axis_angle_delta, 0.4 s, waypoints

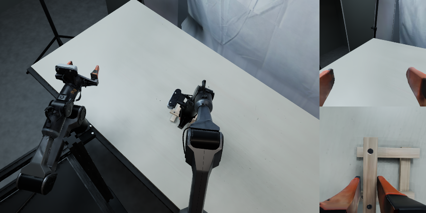R 324 4 54, -3 27 -96, 97 25 4, 18. L 154 395 202, 84 52 -17, 52 -85 0, 100. Camera -161 -305 1074, 38 35 -86, 68 -73 0

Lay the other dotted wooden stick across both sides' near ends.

right position: -0.1 -0.4 -2.1; rotation: -0.50 0.84 -0.19 2.8; gripper: 0.5
left position: 0.0 0.0 0.0; rotation: 0.77 0.64 0.01 0.1; gripper: 10.0
